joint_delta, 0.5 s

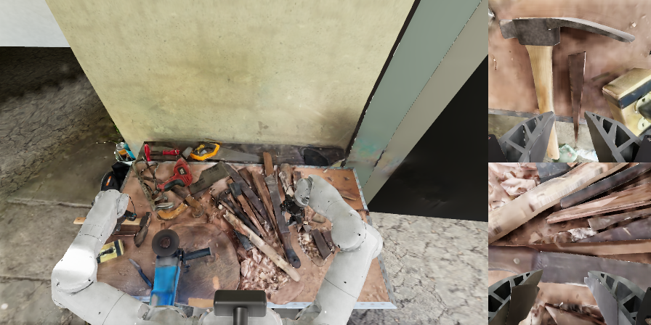R joints -150 61 115 -72 63 -13 60, 487 -204 111, -7 31 -95, 96 27 2, 52. L joints 144 26 -123 -70 -5 2 -66, 444 571 117, 10 29 -95, -99 1 -10, 32. Camera -56 -7 1174, 64 0 -77, 2 -100 1

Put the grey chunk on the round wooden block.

R426427435563480533438501 L500500500500500500500501
